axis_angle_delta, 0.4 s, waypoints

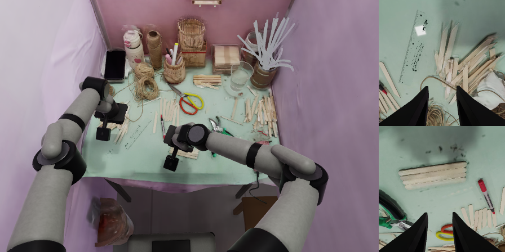R 446 -71 98, 24 -5 -97, 38 92 5, 28. L 541 166 105, 8 -4 -100, 22 98 -2, 31. Camera 68 -62 994, 45 -4 -89, -4 -100 2

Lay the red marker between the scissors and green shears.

right position: 4.2 3.5 -1.1; rotation: -0.12 -0.20 0.97 18.6; gripper: 2.6
left position: -0.1 0.2 -0.2; rotation: 0.90 0.30 0.32 0.6; gripper: 3.0
